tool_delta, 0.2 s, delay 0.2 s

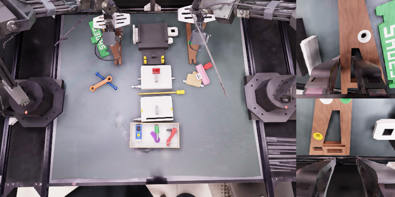R 184 727 498, -1 93 37, -100 1 -3, 34. L -129 779 461, 12 99 4, -99 13 -3, 20. Camera 802, 0 98 21, 100 0 0

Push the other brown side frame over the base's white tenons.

R500500500500500500499 L493476421525523473480
